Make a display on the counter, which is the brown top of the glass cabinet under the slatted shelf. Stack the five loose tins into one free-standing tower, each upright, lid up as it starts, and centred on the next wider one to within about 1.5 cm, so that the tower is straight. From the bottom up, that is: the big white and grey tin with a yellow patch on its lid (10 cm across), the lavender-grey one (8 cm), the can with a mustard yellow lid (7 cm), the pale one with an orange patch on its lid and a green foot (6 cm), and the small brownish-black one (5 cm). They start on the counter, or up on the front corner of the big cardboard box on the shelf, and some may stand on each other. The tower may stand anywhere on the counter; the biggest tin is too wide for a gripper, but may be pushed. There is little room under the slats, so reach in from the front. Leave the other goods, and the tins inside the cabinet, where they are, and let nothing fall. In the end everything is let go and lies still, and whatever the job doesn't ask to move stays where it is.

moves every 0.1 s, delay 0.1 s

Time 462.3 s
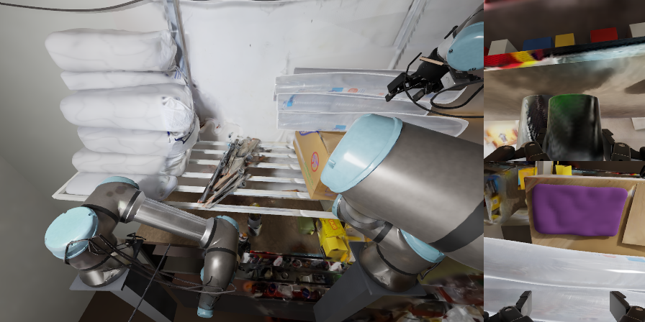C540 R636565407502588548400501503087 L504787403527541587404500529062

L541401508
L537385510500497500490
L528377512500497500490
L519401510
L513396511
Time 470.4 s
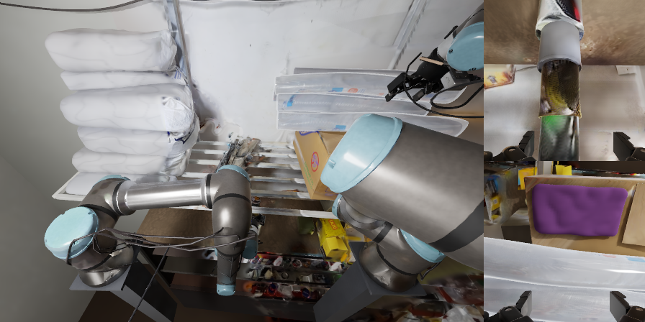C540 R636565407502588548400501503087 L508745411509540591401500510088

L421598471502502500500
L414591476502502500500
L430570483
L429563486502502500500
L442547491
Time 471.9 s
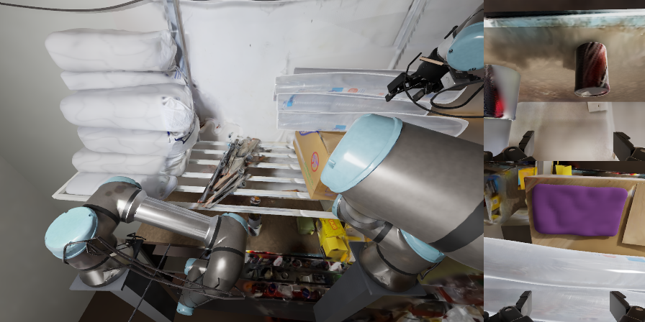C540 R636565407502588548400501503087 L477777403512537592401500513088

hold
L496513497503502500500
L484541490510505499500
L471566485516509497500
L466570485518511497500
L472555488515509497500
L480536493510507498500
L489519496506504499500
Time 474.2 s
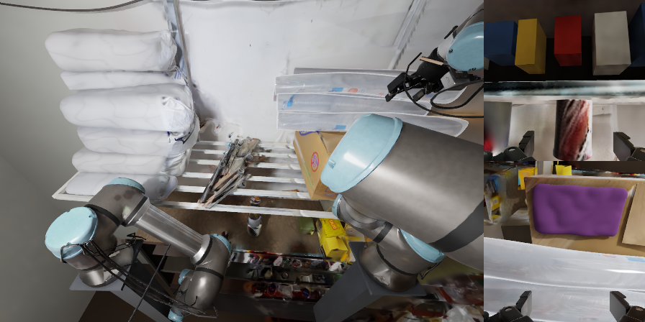C540 R636565407502588548400501503087 L470798403522521595403500523088

L502502516
L502501514
L502501513
L502501512
L502501511
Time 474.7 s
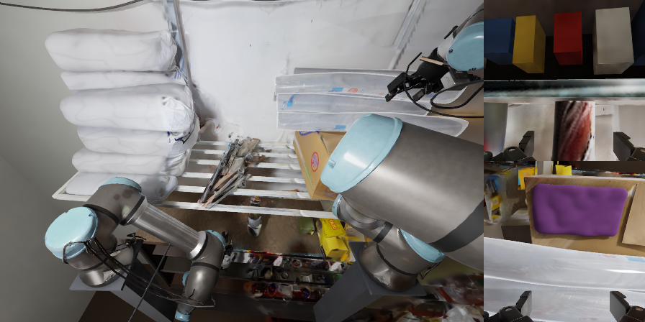C540 R636565407502588548400501503087 L471798408522520595403500523088

L501501509
L501500506500500500460
L500500504500500500460
L500500502500500500460
hold
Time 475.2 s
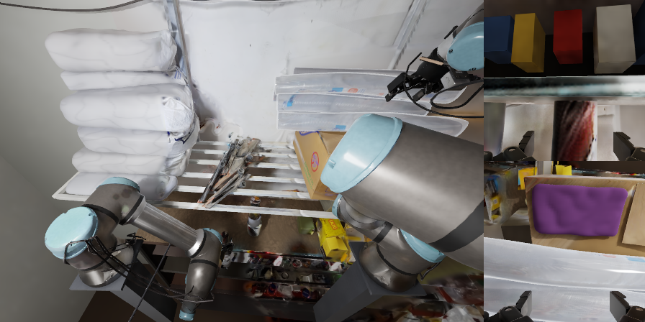C540 R636565407502588548400501503087 L471798410522520595403500523080

L500501500500500500460
L499501500500500500460
L500501500500500500460
L500501500500500501460
L500501500500500501460
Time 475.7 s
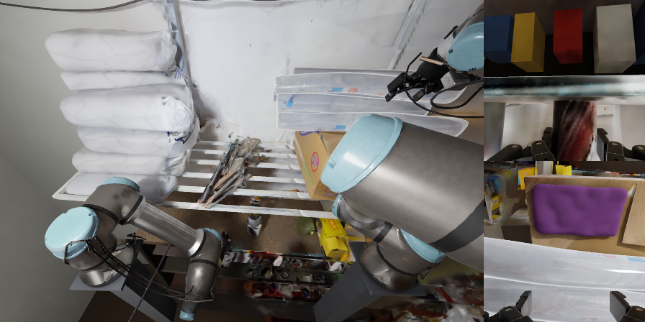C540 R636565407502588548400501503087 L471798410522520595403500522051

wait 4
L500495500
L500489500
L500483500
L501483499
L501487499
L501492499
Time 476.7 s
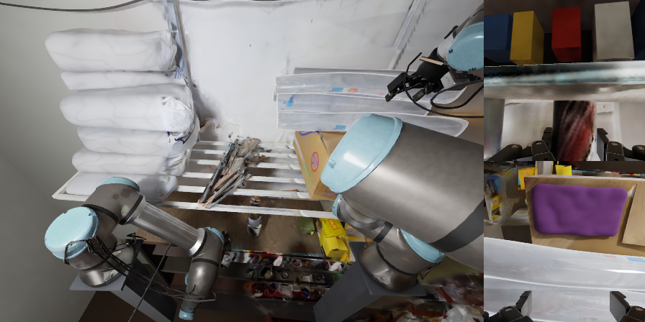C540 R636565407502588548400501503087 L471795410522521595403499522051

L501495499
L502497499
L502498499
L502499500
hold
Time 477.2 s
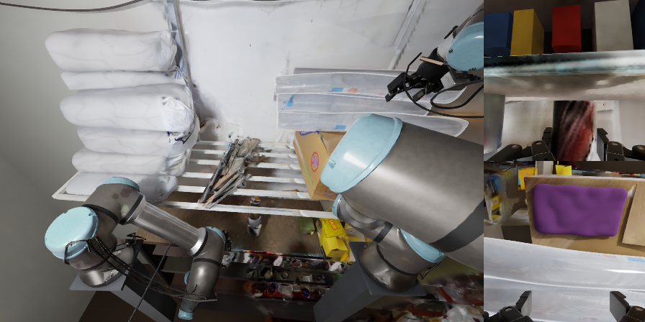C540 R636565407502588548400501503087 L471794410522520595403500522051

hold
hold
hold
hold
L498501500
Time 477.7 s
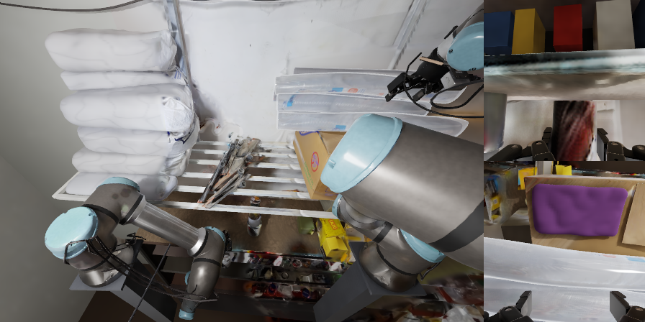C540 R636565407502588548400501503087 L472794410522520595403500523051

L498501500
L498501500
L498501500
hold
hold
hold
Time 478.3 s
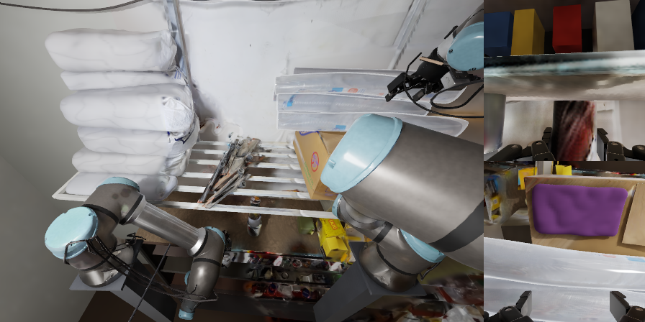C540 R636565407502588548400501503087 L471794410522520595403500522051

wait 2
L505495500
L517482500
L535462501
L555436503
L569409506
L577384509500500499490
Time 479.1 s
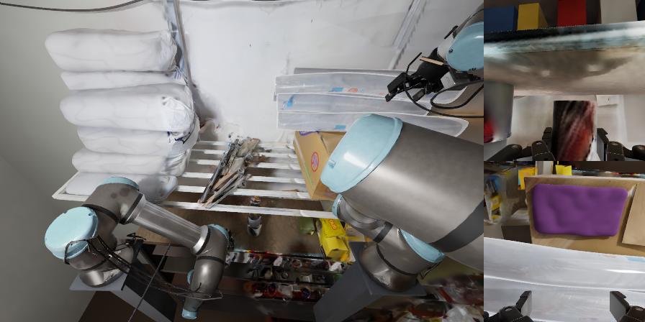C540 R636565407502588548400501503087 L480784410522520595403499523051

L561403508
L559388511501500499490
L553376514
L540399512
L536386514502500499490
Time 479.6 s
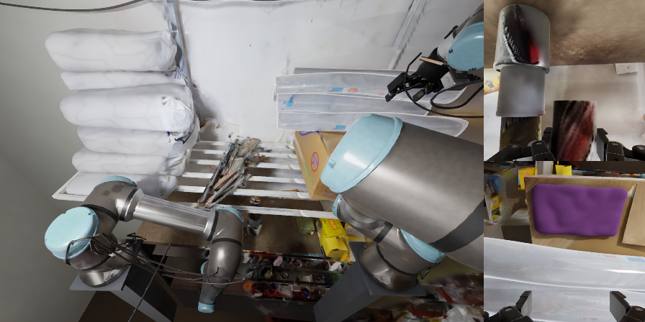C540 R636565407502588548400501503087 L499751413522520596403499523051

L528382515
L521379516502500499490
L515387515
L508410512
L504439509
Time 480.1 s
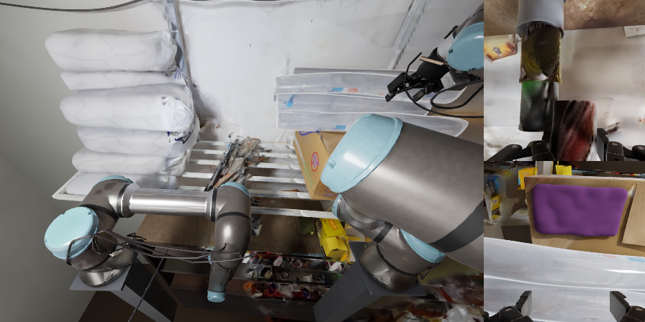C540 R636565407502588548400501503087 L506718417522518596403499523051

L502463505
L501480503
L501489502
L501494501
L501496501
